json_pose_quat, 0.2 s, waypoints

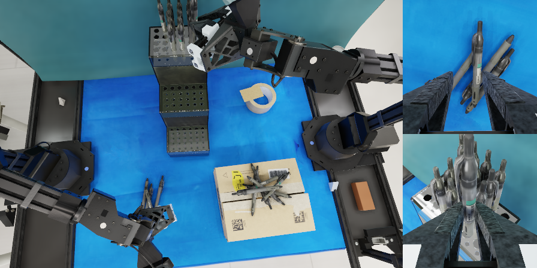R 186 -9 427, 71 62 -35, 65 -76 -1, 8. L -189 164 97, -2 -3 -100, -27 96 -2, 26. Camera -146 18 779, 29 -3 -96, -11 -99 0
{"right": {"position": [0.186, -0.009, 0.427], "rotation": [0.202, -0.769, -0.285, -0.535], "gripper": 0.008}, "left": {"position": [-0.189, 0.164, 0.097], "rotation": [0.009, 0.139, -0.990, 0.013], "gripper": 0.026}}

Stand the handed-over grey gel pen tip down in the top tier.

{"right": {"position": [0.190, -0.001, 0.420], "rotation": [0.202, -0.771, -0.290, -0.530], "gripper": 0.000}, "left": {"position": [-0.189, 0.177, 0.089], "rotation": [-0.002, 0.122, -0.992, -0.003], "gripper": 0.027}}
